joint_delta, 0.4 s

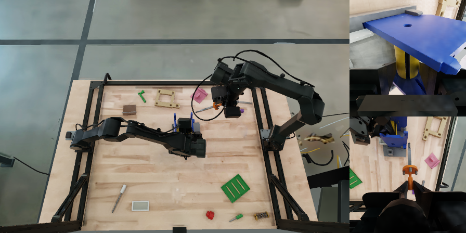R joints -26 90 90 -81 0 -31, 132 -193 225, 7 14 -99, 99 8 8, 11. L joints -7 137 108 -50 -44 1, 57 -42 66, 67 -23 -71, 73 3 68, 35. Camera -302 28 1027, 42 -1 -91, 0 -100 1

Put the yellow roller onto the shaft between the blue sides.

R447487435521415484489 L500500500500500500465
